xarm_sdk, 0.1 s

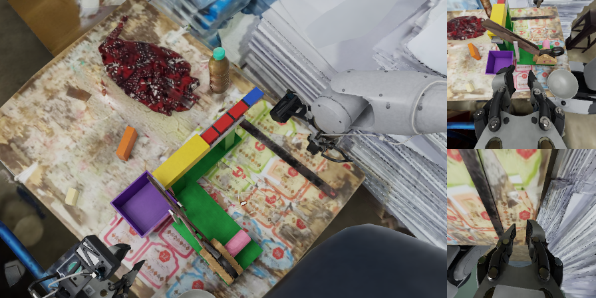R 324 -364 31, -1 0 -100, 16 -99 0, 20. L 364 107 176, 11 -84 -53, -99 -13 -1, 24. Camera 205 23 998, 25 -21 -95, -64 -77 0
right.set_servo_cartesian([324.3, -363.7, 30.8, 180.0, 0.4, 9.4])
right.set_gripper_position(139)
left.set_servo_cartesian([364.1, 106.7, 176.5, -179.3, -58.0, -83.2])
left.set_gripper_position(166)

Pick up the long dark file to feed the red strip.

right.set_servo_cartesian([327.1, -340.0, 38.1, 180.1, -0.2, 9.4])
right.set_gripper_position(235)
left.set_servo_cartesian([364.2, 106.7, 176.5, -179.3, -58.0, -83.1])
left.set_gripper_position(176)
